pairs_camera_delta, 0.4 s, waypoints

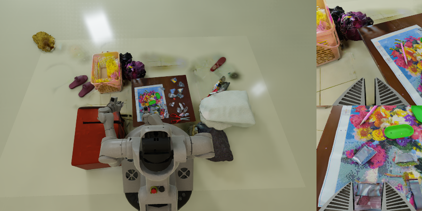R -108 103 1593, -9 0 100, 98 -19 9, 55. L -336 -26 1537, 20 -26 94, 96 25 -14, 17. Camera 1484, 0 -46 -89

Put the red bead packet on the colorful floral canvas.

R: position x=+0 y=-5 z=-29 rotation rx=+4.4 ry=-1.1 rz=+0.7 grip=+2 | L: position x=+0 y=+0 z=+0 rotation rx=+0.1 ry=+0.0 rz=+0.1 grip=+1
